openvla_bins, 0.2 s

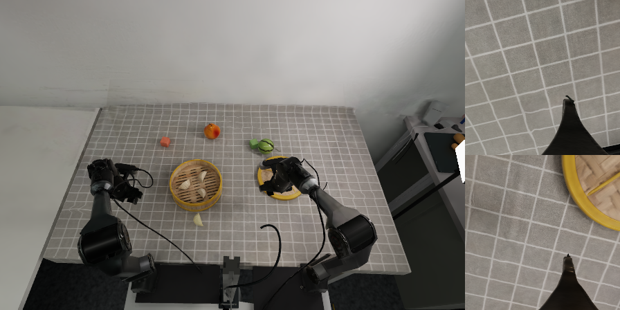R 163 138 986, -5 46 89, 97 -19 15, 42. L -383 164 953, 2 55 84, 98 17 -13, 45. Camera 1023, 3 -56 -83

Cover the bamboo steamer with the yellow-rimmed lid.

132 124 133 133 127 129 111 127 128 128 128 129 129 115
